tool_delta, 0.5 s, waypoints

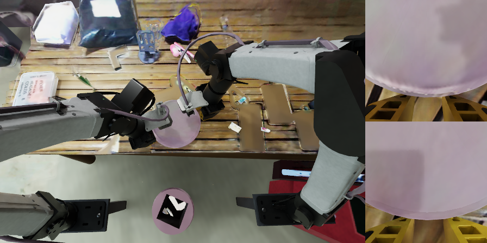R 66 554 260, -27 95 -14, -42 1 91, 25. L -107 554 178, 23 97 11, 44 0 -90, 25. Camera 1037, 1 93 37, 100 -1 0

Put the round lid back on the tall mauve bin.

R520481490501504498499 L501518482499502501499
